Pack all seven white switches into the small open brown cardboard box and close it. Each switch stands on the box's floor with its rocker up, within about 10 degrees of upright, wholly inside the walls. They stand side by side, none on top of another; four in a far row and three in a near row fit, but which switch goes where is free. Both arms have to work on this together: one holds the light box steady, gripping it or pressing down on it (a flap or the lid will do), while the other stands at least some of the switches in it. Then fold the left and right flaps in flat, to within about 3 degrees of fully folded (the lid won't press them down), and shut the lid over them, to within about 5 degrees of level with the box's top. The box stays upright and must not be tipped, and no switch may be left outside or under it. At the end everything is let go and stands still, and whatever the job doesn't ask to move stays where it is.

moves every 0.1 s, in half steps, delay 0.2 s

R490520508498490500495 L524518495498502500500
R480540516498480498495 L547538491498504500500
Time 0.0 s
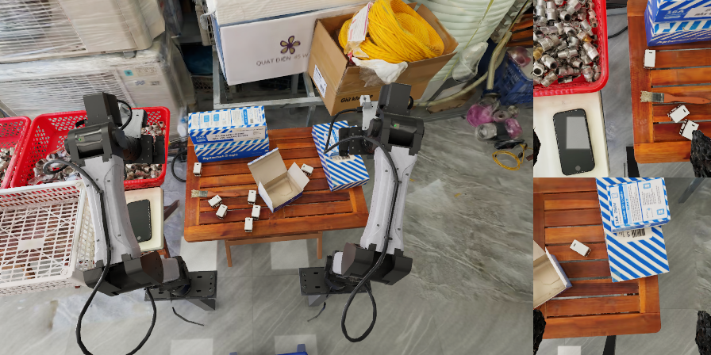C562 R561669364500588548600500500094 L422669358498588548600500503094

R482536517498480498500 L543534490
R477534524502474498492 L545526489504500501492
R471530531506470499492 L545522491508498502492
R464548536504464501495 L558538487506498501495
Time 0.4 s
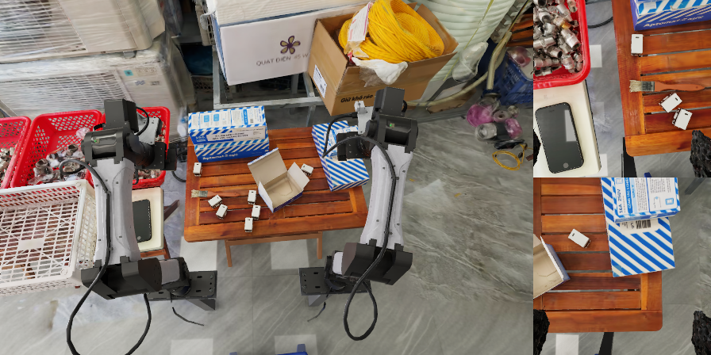C562 R560676365499590544600498506086 L429677357501590544600500498091

R460552537504460501491 L564542487504498499494
R459552541506460501492 L559542492506496499494
R459552543506458501495 L558540494506494499500
R459552543506458501492 L558542494506494499494
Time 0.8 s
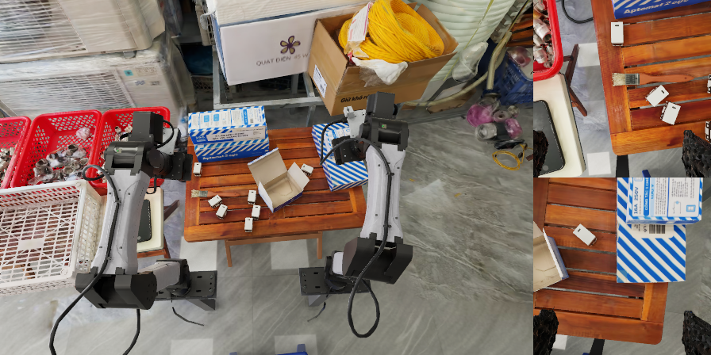C562 R556685368493591541598498521074 L441686353503591541600500493082

R459552543506458501492 L558540494509494498494
R457554542504458501500 L558542494509492498500
R465534532505468503500 L535522499509490498500
R467536532505468503492 L536522501509490498494
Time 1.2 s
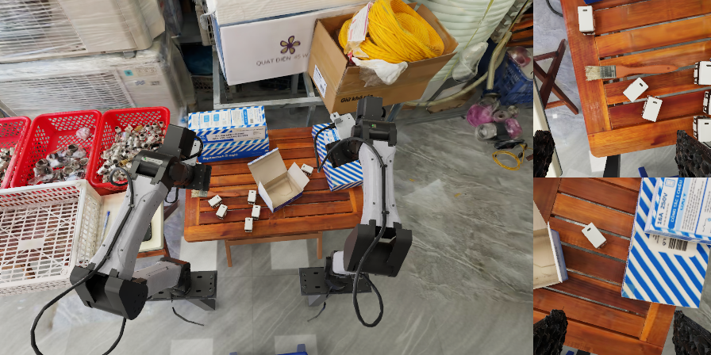C562 R552695373487592538592497538067 L452695351504592539599501489076

R465540530504468503492 L540528502509492498494
R459554532501462504495 L557544493505496497500
R465542523501470504500 L539530498505494497500
R467542524501470504492 L538532502505492497495
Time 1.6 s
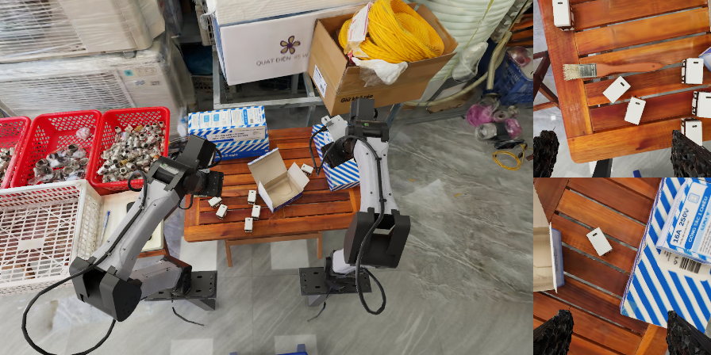C562 R549702377483592535586497551059 L460701349504592539599501487071

R464542525503466505492 L544540503502494498495
R457556530501462504495 L558558496
R463544519499470504500 L543542499
R463544519501470504493 L540540502502494498494
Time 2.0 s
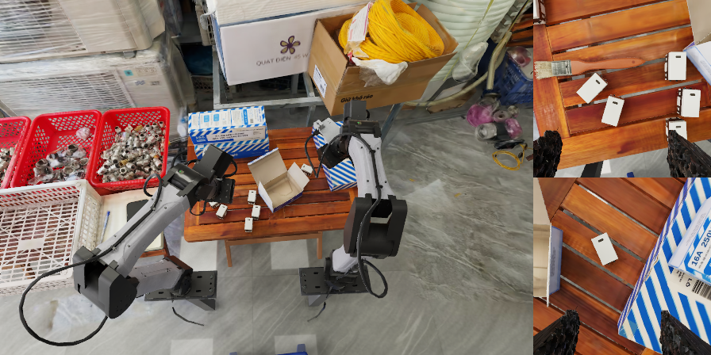C562 R546710380479592532579497562052 L468708347506592538599500486067

R463544521501466504494 L544542503502494498494
R460558525499462504500 L555558499500498500500
R466548516497470505500 L543544499
R469542514499472506500 L536540503
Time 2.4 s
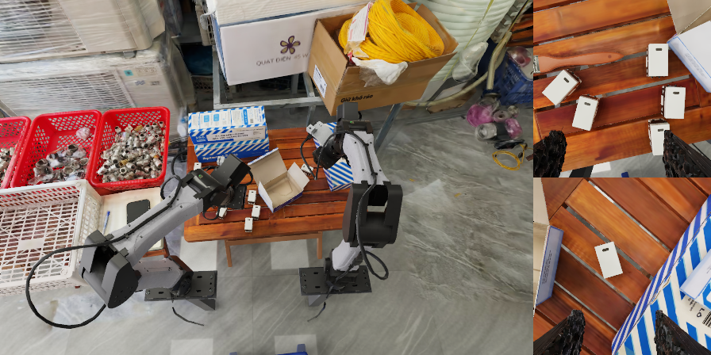C562 R543718384476593527570497572046 L476715346506593537599500484061

R469534512501474506500 L532534504505494497500
R469538512499472506500 L535542501502496500500
R468538508499474506500 L529540500
R472530507499478506500 L524532503502496500500
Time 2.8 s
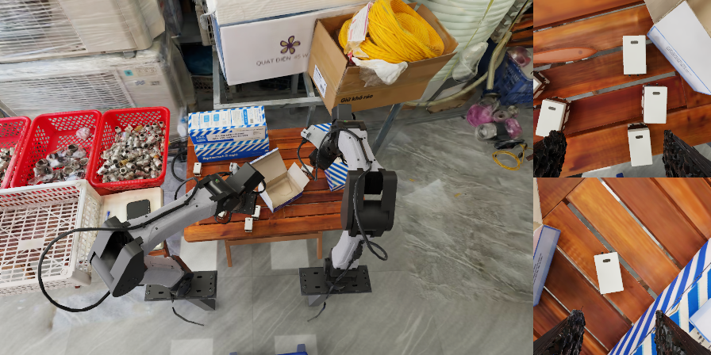C562 R541724386474594524562497579046 L482722345507593536599499483061

R474518505501482506500 L514522503
R477516501498484508500 L509520504
R478516499498486508500 L505520503502498502500
R478518499496486507500 L506522501
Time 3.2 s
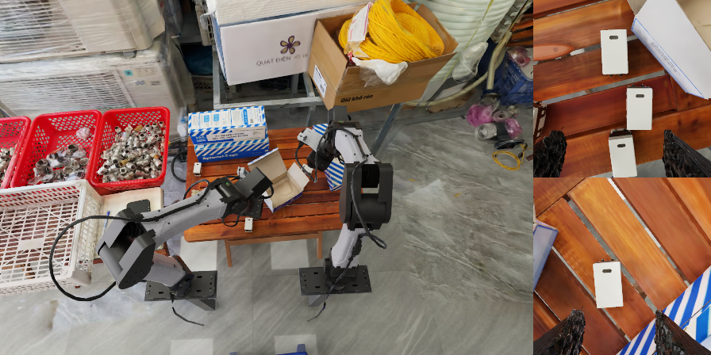C562 R539728387473594522556496583046 L486725345508593536599498483061

R478516499496488507500 L504524501
R478518499496488507500 L504524499
R477514501496488507500 L504524499
R478510499498490508500 L500518500
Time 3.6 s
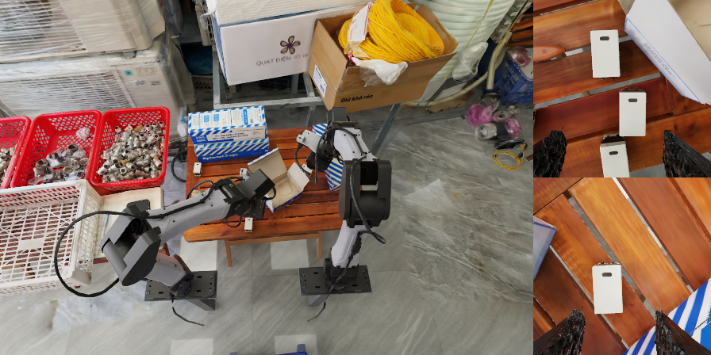C562 R539730387473594520553497585046 L488728345508593536598498482061

R480506500498490508500 L498512500
R480500500498492508500 L494508501
R480500498498494508500 L494508501
R480500498498494508500 L494508499
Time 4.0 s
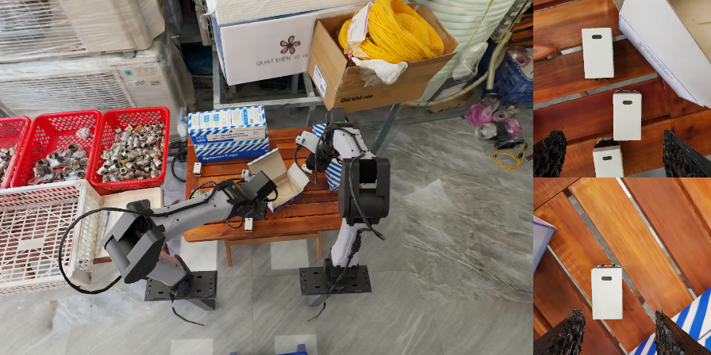C562 R539732388472594520551497586046 L489729345509593536598498482061

R480500498498494508500 L492508498
R484502499498496508500 L492508498
R490500498497496505500 L494506499
R494498499
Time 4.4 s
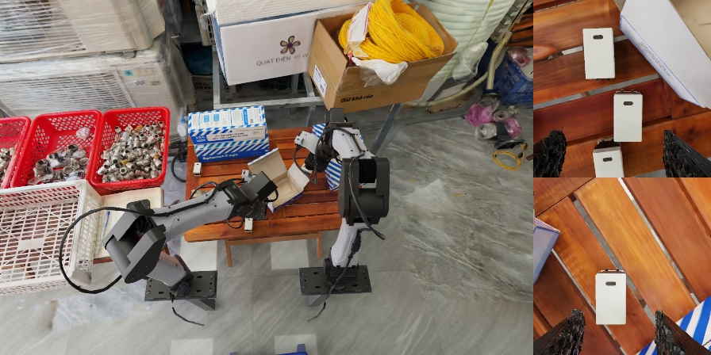C562 R537732387470593519549499587046 L488730345507593536599499483061

R498496500
R500494502
R501494504
R502496502
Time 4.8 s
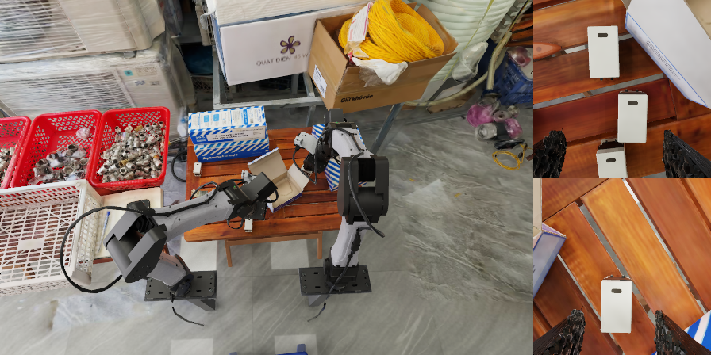C562 R536732388468593518548500588046 L488730345506593536599499484061

hold
hold
R501502496
R501502496
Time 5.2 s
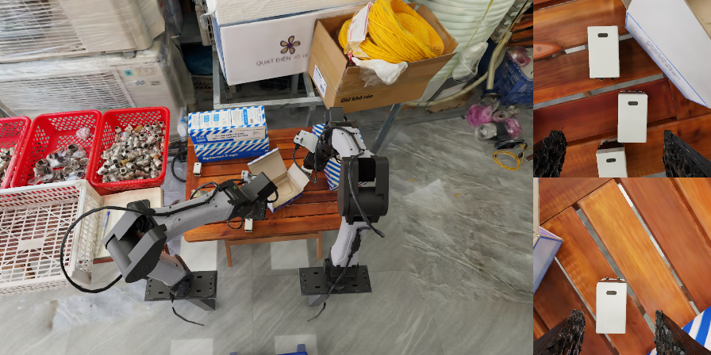C562 R536732388468593519548499588046 L488730345506593536599500484061

R501502496
R506518493
R510534490498504500500
R510534490
R508530489
R505520497
R506514501
R504514499
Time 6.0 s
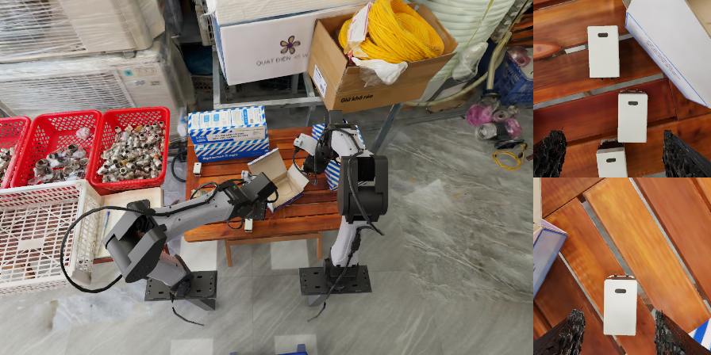C562 R536734387468593517548501588046 L488730345506593536599500484061

R504514499
R505524497
R504532501
R504534503
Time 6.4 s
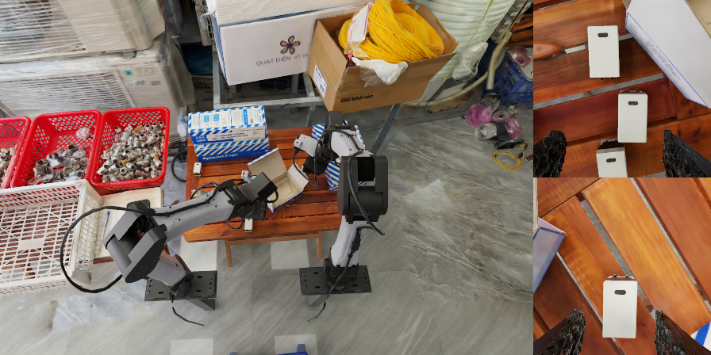C562 R536736386468593517548500588046 L488730345506593536599500484061

R505530505
R503518505
R503508505
R504504503
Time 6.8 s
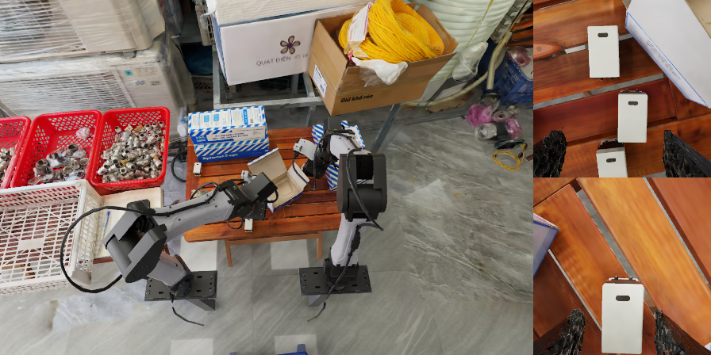C562 R536741386468593517548501588046 L488730345506593536599500484061

R504502501
R504504499
R504502499
R502502498500502500469
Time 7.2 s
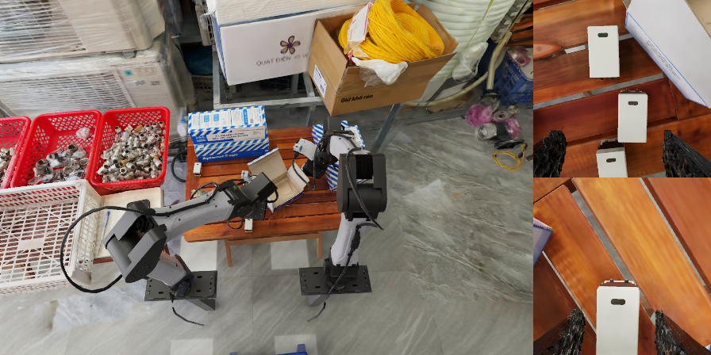C562 R536741387468593518548500588046 L488730345506593536599500484061

R502502500500500500469
R500500500500500500483
R500500500500500500493
R500500500500500500493
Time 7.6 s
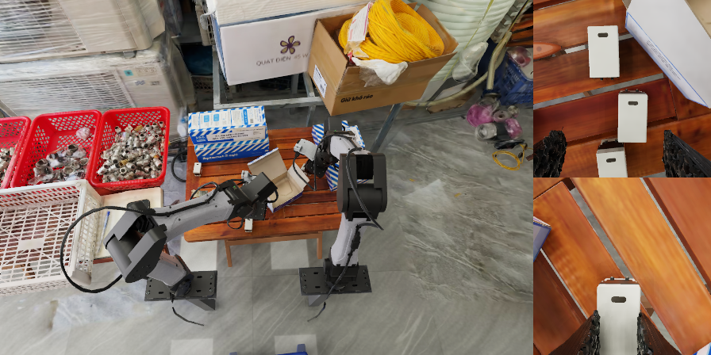C562 R537741387468593518549500587022 L488730345506593536599500484061

R500500500500500500493
R500476500500502500490
R502452500500504500490
R508414502500512500490
R513376507502520500490
R505346503504526499490
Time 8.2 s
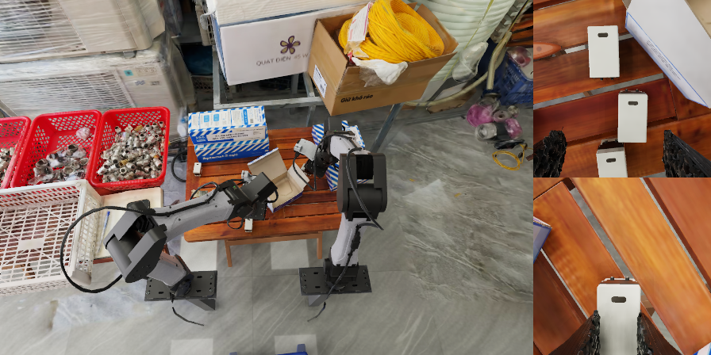C562 R537740386468593517550501587022 L488730345506593536599500484061

R498338491504528499490
R471360461498530498490
R449384439495532497490
R430418424493530496490
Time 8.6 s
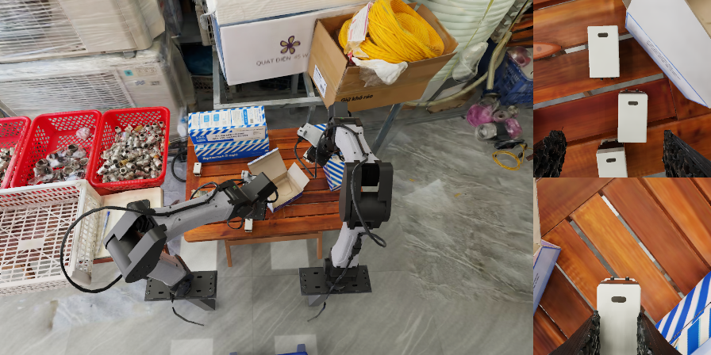C562 R537720389469592526561498579022 L488730345506593536599500484061

R429438426495530495490
R450460437497530495490
R460496439495532495490
R464518446497534493490
